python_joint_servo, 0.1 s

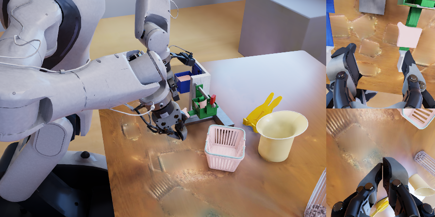R joints -8 -4 -1 -132 -65 -44 44, 353 -289 217, 39 11 -91, 87 28 41, 0. L joints -28 -94 41 -101 -141 38 42, 348 6 169, 28 12 -95, 44 -90 2, 66. Camera 282 -989 822, 3 81 -59, 100 -3 0
right.servo_j([-0.139, -0.062, -0.016, -2.296, -1.130, -0.765, 0.762])
right.gripper.move(0.000)
left.servo_j([-0.484, -1.642, 0.708, -1.770, -2.459, 0.660, 0.735])
left.gripper.move(0.066)

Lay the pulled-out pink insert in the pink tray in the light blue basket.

left.servo_j([-0.465, -1.697, 0.688, -1.700, -2.424, 0.701, 0.706])
left.gripper.move(0.065)
